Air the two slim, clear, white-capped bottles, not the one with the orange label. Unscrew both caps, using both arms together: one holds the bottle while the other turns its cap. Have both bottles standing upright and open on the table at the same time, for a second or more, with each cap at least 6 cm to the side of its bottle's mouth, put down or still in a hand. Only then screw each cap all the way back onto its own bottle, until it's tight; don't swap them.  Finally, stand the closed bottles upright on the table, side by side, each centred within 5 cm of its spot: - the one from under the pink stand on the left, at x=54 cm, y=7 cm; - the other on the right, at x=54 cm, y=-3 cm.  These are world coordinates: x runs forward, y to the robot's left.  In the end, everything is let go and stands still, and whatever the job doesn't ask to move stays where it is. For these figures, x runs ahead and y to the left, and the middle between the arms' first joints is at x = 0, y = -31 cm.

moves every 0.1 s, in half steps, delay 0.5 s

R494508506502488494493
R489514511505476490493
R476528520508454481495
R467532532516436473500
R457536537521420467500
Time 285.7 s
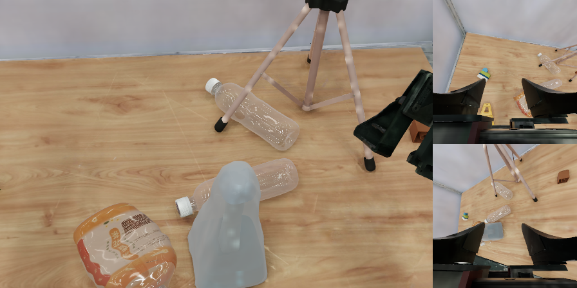C549 R554616353473543586585552501091 L417604357497536593598483509090

R453534536527412466500
R451528536531408464500
R451514536537406467500
R451504542539406467500
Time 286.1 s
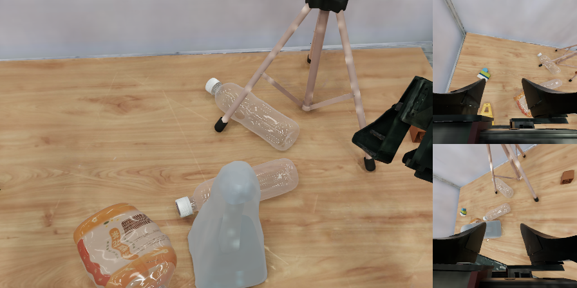C549 R553619353466545582587549509084 L417604357497536593598483509090

R449504542541404469500
R447512536537404469500
R444524526531404468500
R444530520527406468500
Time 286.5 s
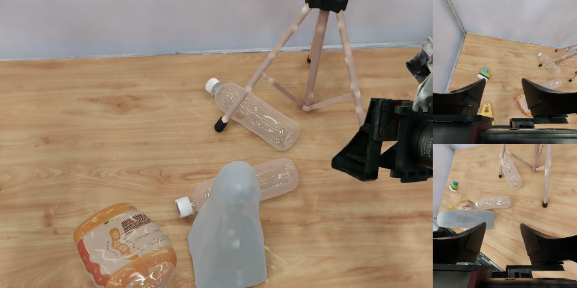C549 R548631358445553565584537541084 L417604357497536593598483509090

R445534516525406468500
R441538511525408468500
R439542509523408468500
R443546506520416469500
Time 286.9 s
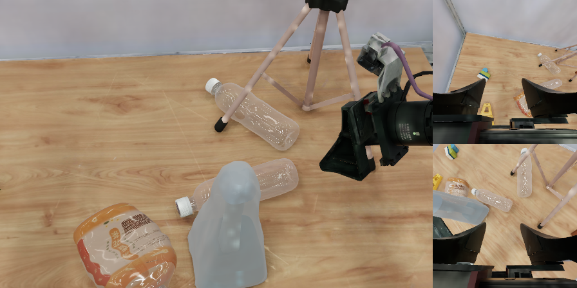C549 R542636366431556545564518575084 L417604357497536593598483509090

R451550506518424469500
R470544500514444475500
R482536495508458481500
R493516491505474488500
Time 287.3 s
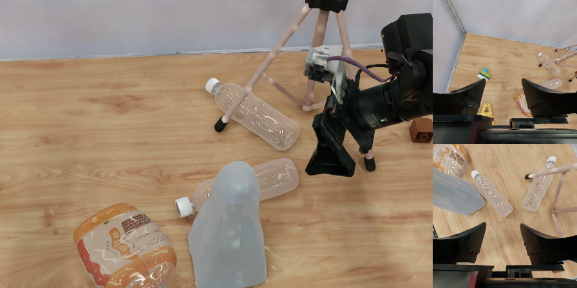C549 R534643372427565521528500596084 L417604357497536593598483509090

R496502494502484494500
R497496492500490498500
R496492494498494498500
R494492494
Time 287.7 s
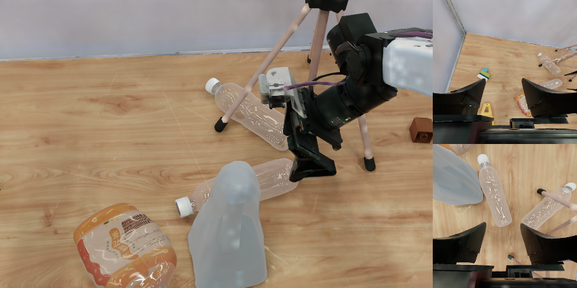C549 R526651374433574502493490599084 L417604357497536593598483509090

R494492494
R494494494
R497500492
R500502494
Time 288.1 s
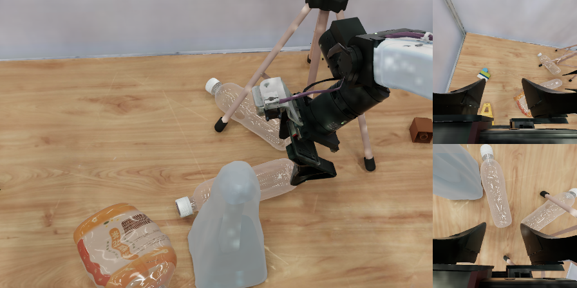C549 R526653374435576500485488598084 L417604357497536593598483509090

hold
hold
hold
hold
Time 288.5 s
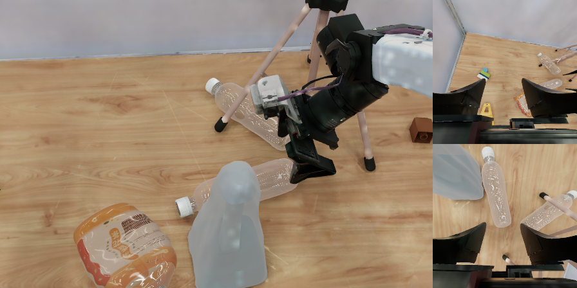C549 R526652374436577499484488598084 L417604357497536593598483509090

hold
R490516501502490498500
R480532500502482496500
R478556502498476494500
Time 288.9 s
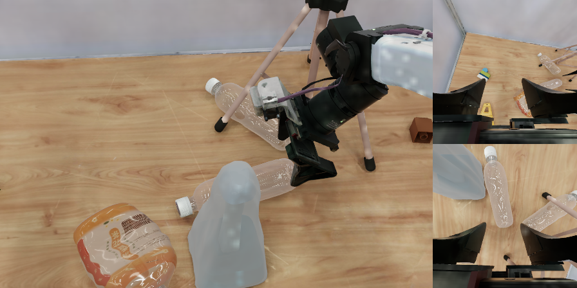C549 R526652373436577497483490598084 L417604357497536593598483509090

R484572501495474492500
R496568502495478492500
R506558502497482492500
R508536499498486494500
R508520499500490496500
R506510496500494496500
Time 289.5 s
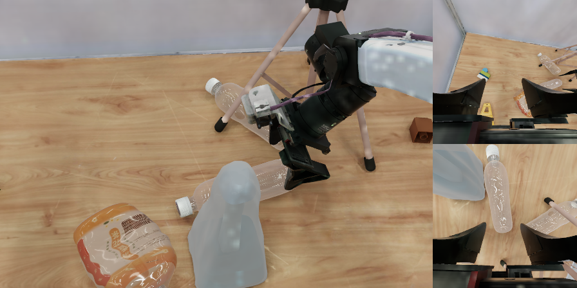C549 R523657374437578492476490597084 L417604357497536593598483509090

R506504494
R506504494
R506504494
R506504494
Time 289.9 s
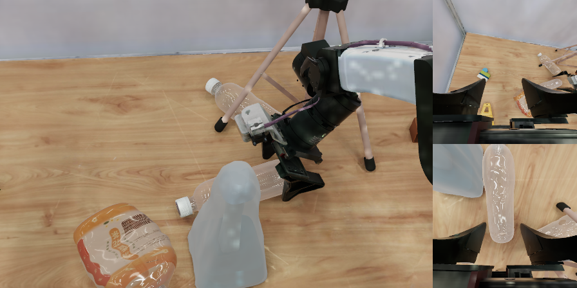C549 R522666374440579485467494594084 L417604357497536593598483509090

R506504494
R504504494
R504502496
R502502496
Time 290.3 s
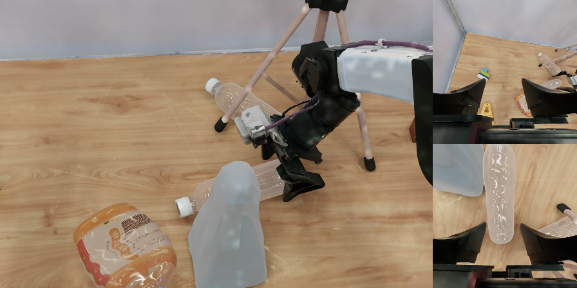C549 R522666374441579484466493594084 L417604357497536593598483509090

hold
hold
hold
R500502498498500500460
R502502498498500500460
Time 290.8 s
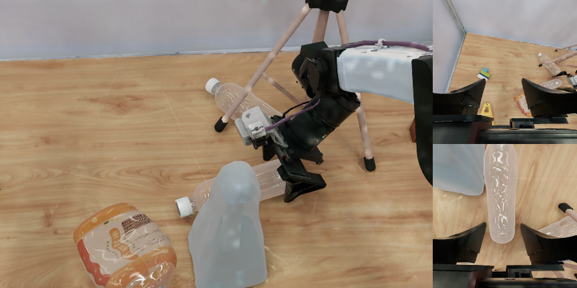C549 R523667374442580484465494594084 L417604357497536593598483509090

R502502498498500500460
R502502498498500500460
R502502500498500500460
R500502500500500500460
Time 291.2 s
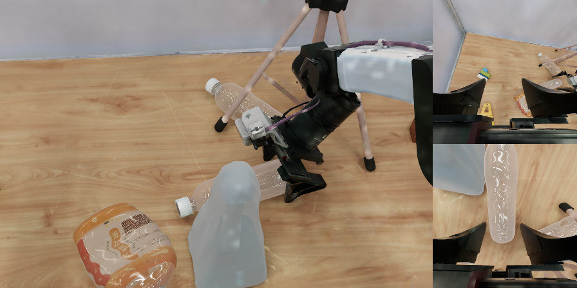C549 R523667374442580484465494594079 L417604357497536593598483509090

R500496500 L508500505502502498500
R500490500 L517500511504504494500
R500480500 L530502522509506491500
R498468500 L544500533513508487500
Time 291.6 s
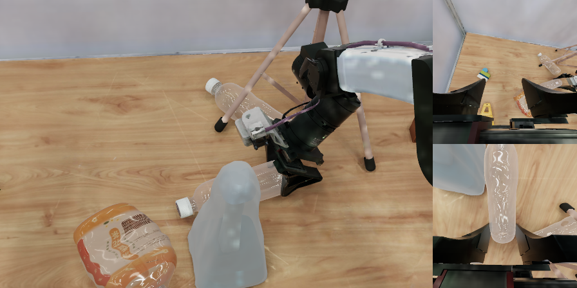C549 R523667374442580483465495594055 L417605357497536593598483509090

R488460501502504504490 L551496540517510483500
R480456504504506506490 L553490544519510481500
R470452504505508510490 L553488546522508480500
R461444505505512514490 L554484548524508480500
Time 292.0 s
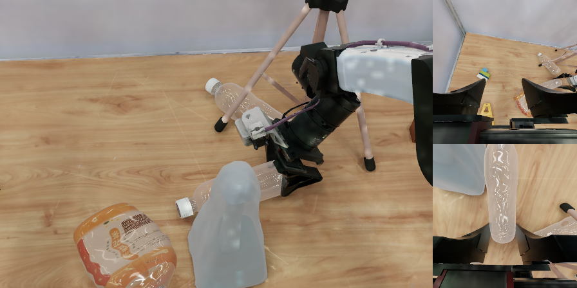C549 R523667373442580483465495594055 L418605357498535594598483508090

R449432510506514521490 L555482546526508478500
R437420515508518529490 L553480546526508478500
R410400527507524545490 L551476546526508478500
R387384535504528558490 L553474546526508478500
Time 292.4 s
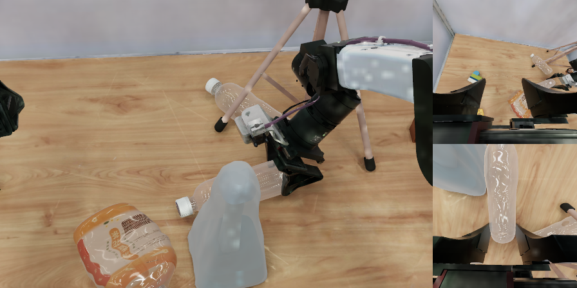C549 R523666373443580481466497594055 L425607361506531595597477502090

R364368546498534574490 L555474546526510478500
R351356553496536584490 L555476542526510478500
R345346554493536592490 L555476542526510478500
R345338556493536596490 L555474540526510478500
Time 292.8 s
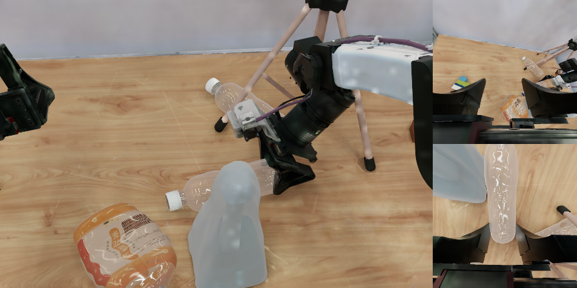C549 R519663372439578483471498596055 L434609367513525596595469495090

R345328558494534598490 L555474540526510478500
R345314562496534602490 L553474540526510476500
R349310561498534602490 L549474536526510478500
R349314557498534604490 L546472532524510480500
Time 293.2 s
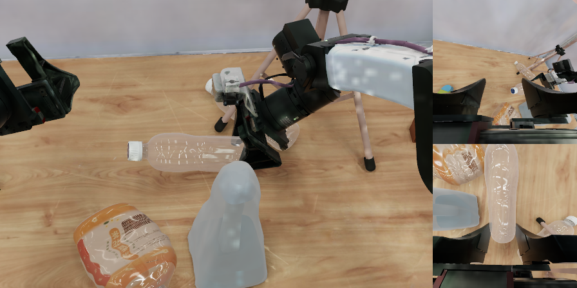C549 R503653378420560493489497599055 L441609373520516597592462488090

R370344546495528592490 L536472523521508484500
R395370536494526580490 L529470514519506485500
R432384527499520564490 L519470508515504489500
R466384521508514549490 L514474503513504491500
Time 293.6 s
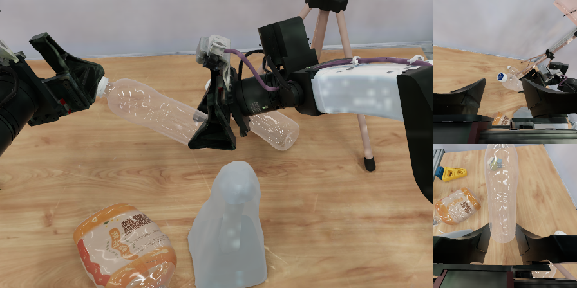C549 R486642385406533506507502600055 L449609379525507597588456480090

R492388521517512535490 L508482503509502493500
R499402518520510528490 L506486502506502494500
R501422514516508521490 L506492500
R501430512517506517490 L506494500
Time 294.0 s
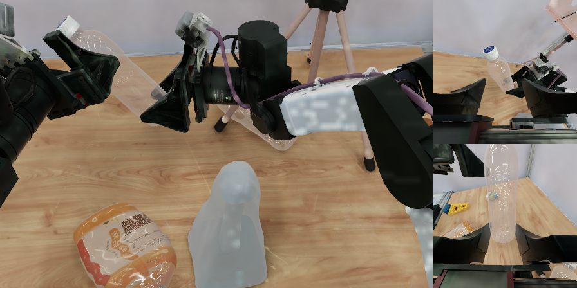C549 R469634389401507515516513598055 L454609383528500596584452475090

R501438510515506515490 L506496500
R502446506515504511490 L506498500
R502460502513502509490 L504500500
R502470498510500505490
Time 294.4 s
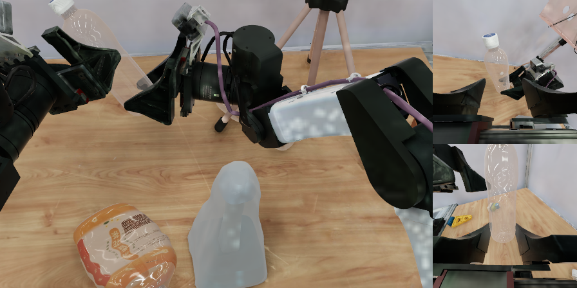C549 R466628390402497518517516597055 L454607383528496596583451473090

R502476498508500503490
R502482498
R502486498
R502488498
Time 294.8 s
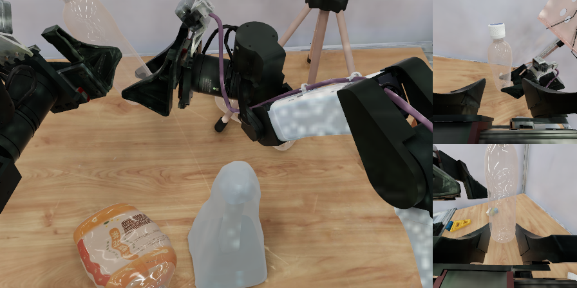C549 R465623391402491520519514597055 L455606383529494596582451472090

R502496500
hold
R500508500
R500510500
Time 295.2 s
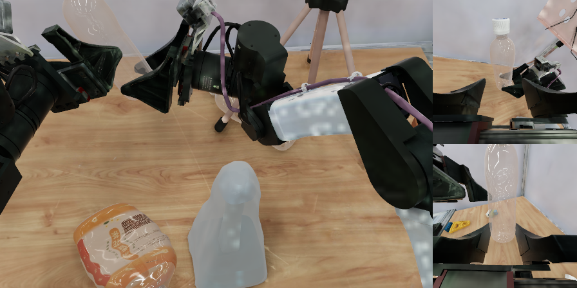C549 R465621391403489520519511598055 L455606383529494596582450472090

R500510500
R500508500
R500508500
R500508500
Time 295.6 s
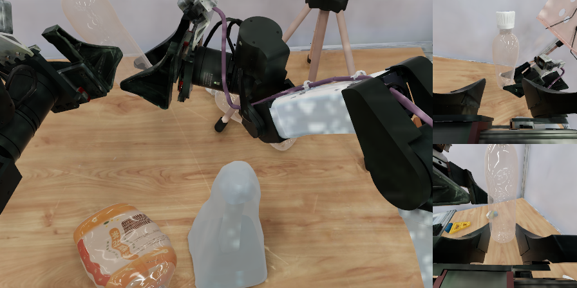C549 R466619391403488520519510598055 L455606383529494595582450472090

R500508500
R500506500
R500506500
R500504500
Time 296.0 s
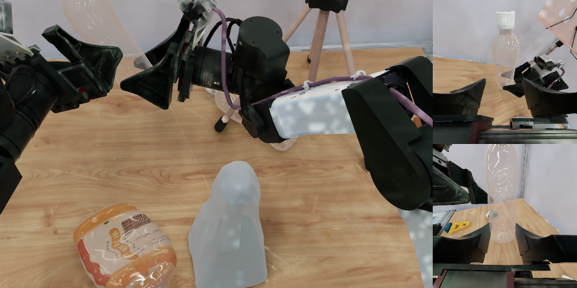C549 R466619391403488520519509598055 L455606383529494595582450472090

hold
hold
L509506515
L518508529
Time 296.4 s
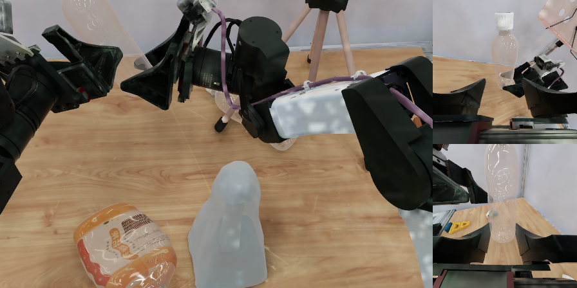C549 R466619391403488520519510598055 L455606383529494595582450472090

L528510552502500500500
L533492569508498499500
L534468575514496497500
L532458573518496495500
L524458552518494495500
L515466537516494495500
L506466523514494497500
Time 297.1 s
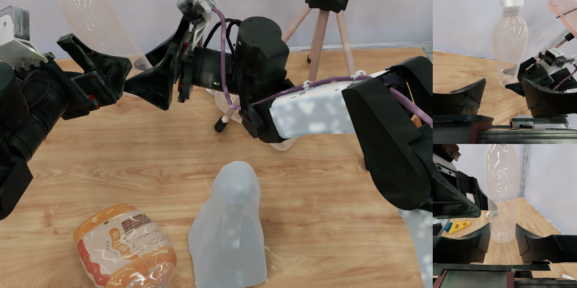C549 R466620391403489520519510598055 L458613387531500595583450474090

L503460516514494497500
L501460514512496497500
L501460514512496497500
L499462514510496497500
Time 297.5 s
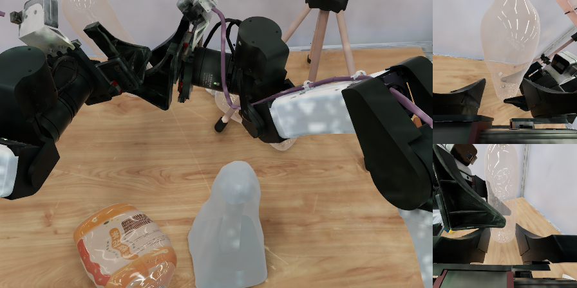C549 R466620391403489520519510598055 L463615395532499595582450472090

L499462514510496497500
L499464512510496499500
L500476506508498499500
L500490502
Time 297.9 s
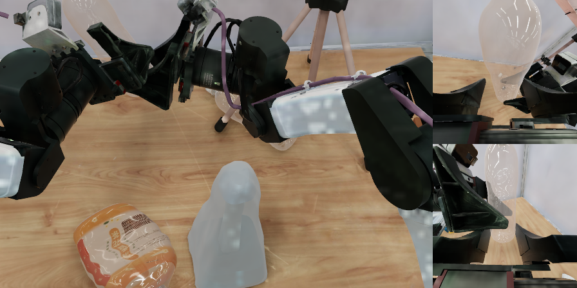C549 R466620391403489520519510598055 L464615396531498595582450472090

hold
hold
L500506500
L500506500
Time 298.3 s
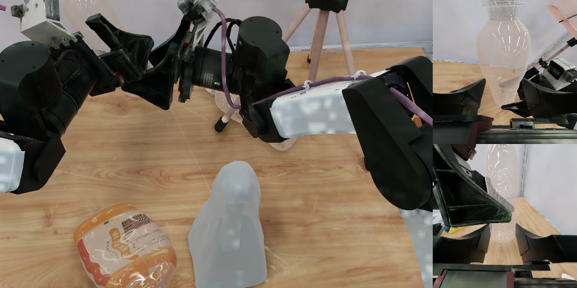C549 R466620391403489520519510598055 L464611398530494595582450471090

L500504500
hold
hold
hold
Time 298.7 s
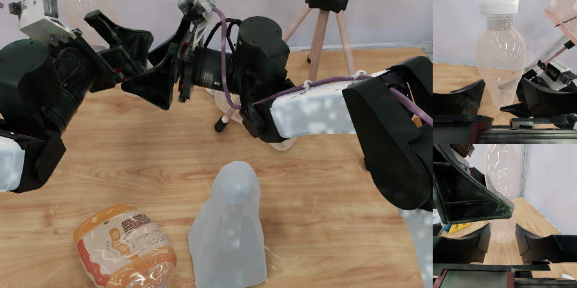C549 R466620391403489520519510598055 L464610398529492595582450471090

L500502500498500500460
L500502500498500500460
L500502500498500500460
L500502500498500500460
L500502498498500500460
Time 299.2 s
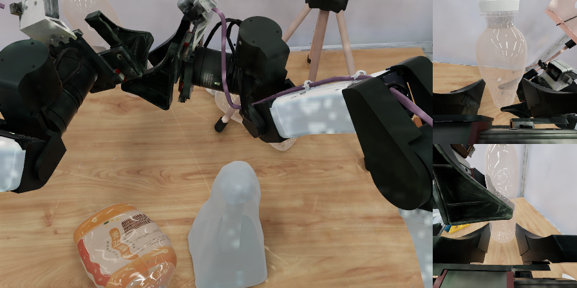C549 R466620391403489520519510598055 L464610398529492595582451471090

L500502498498500500460
R500502500500500500525 L500500498
R500502500500500500525 L502502498
R506502498500500500524 L500502498
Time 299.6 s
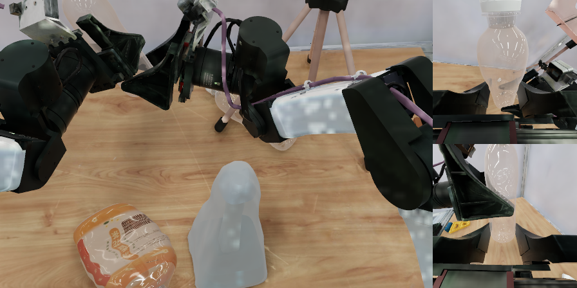C549 R466620391403489520519510598055 L464611398529492595582451471058

R512504497
R527506494 L500494500
R539510491 L500494500
R557514486494502500500 L500492500
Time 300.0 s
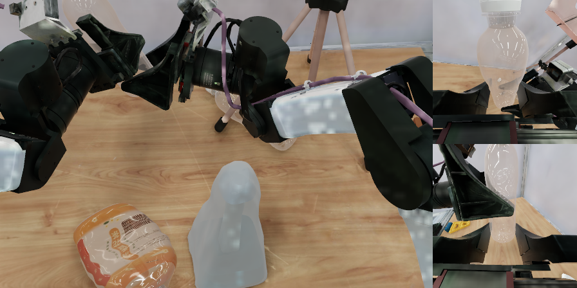C549 R466620391403489520519510598065 L464611398529493596582451472058

R568502483494502500500 L500492500
R581480466482506501500 L498494500509500511490
R588464455470510500500 L496496502514500521490
R583448440448516500500 L492498503527500540490
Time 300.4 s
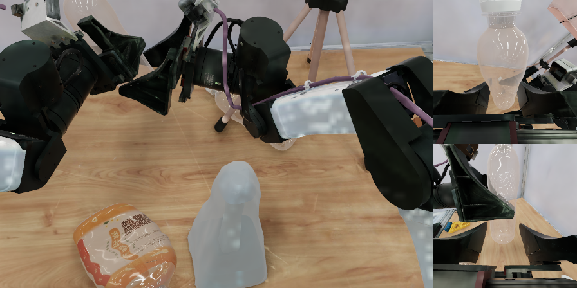C549 R467620391403488520519509598079 L464612398529494596582451472058

R571440435432522499500 L488500503538500557490
R547444437416530496500 L486508503545502570490
R532460444404536493500 L486522503546502578490
R515478457396542490500 L484532501546500582490
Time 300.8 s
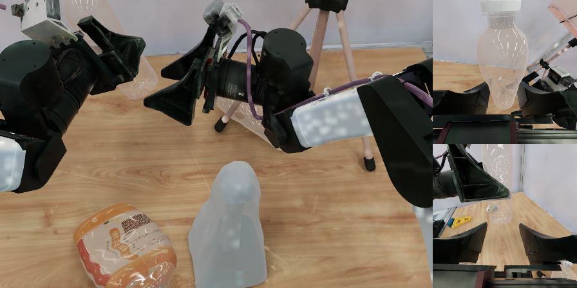C549 R477624389403492523522516596079 L464612398529494596583452472058

R501496464391544488500 L482532501546500584490
R486496479391546488500 L476526500548498584490
R485492489395548486500 L474522500550500584490
R488500499403548486500 L476524500550500584490
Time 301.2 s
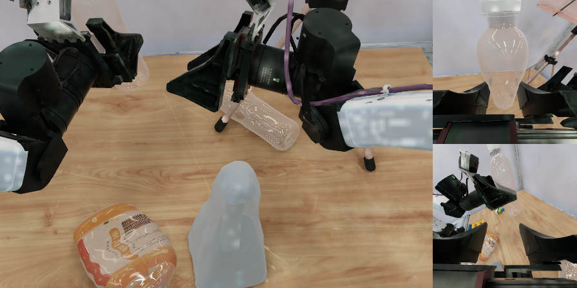C549 R487608380406495533529536589079 L463609399531486594591477466058

R490514503409546485500 L478526498548500584490
R493540508423538484500 L480528496548500584490
R495566510435530483500 L480528494548500584490
R502576502451520482500 L480528494544500578490
